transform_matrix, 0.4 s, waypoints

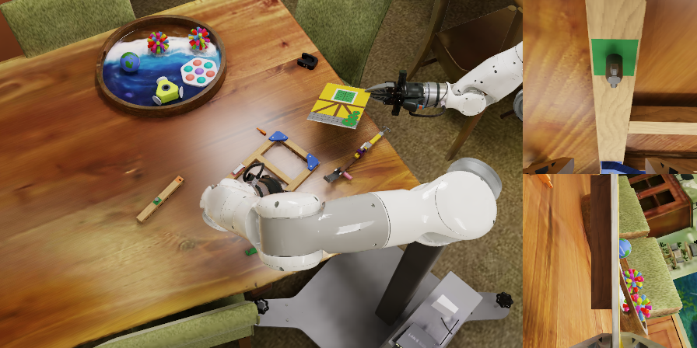R 412 -212 84, 78 63 -5, 24 -22 94, 3. L 375 197 64, 3 -71 -71, 100 5 0, 32. Camera -33 693 1204, 36 -36 -86, -71 -70 0
right matrix: -0.582 0.239 0.778 0.412 0.746 -0.225 0.627 -0.212 0.324 0.945 -0.047 0.084; gripper: 0.003
left matrix: -0.034 0.999 0.033 0.375 0.707 0.047 -0.705 0.197 -0.706 0.000 -0.708 0.064; gripper: 0.032

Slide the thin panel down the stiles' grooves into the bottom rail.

right matrix: -0.427 0.525 0.736 0.401 0.544 -0.501 0.673 -0.183 0.722 0.688 -0.072 0.144; gripper: 0.000
